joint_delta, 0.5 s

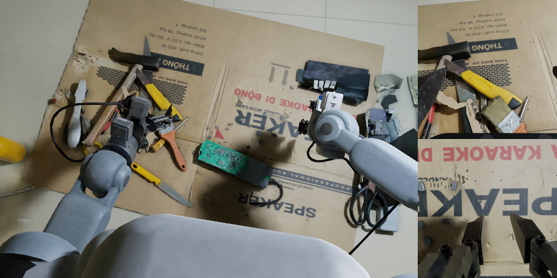R joints -24 41 -49 94 109 -24 52, 425 -233 92, 26 -2 -96, -5 -100 1, 29. L joints 92 -70 -25 -114 -16 28 -5, 415 212 201, 79 -12 -60, -16 -99 -2, 101. Camera 106 16 1176, 22 3 -97, 15 -99 0

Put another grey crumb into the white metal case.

R482666469431473548567501
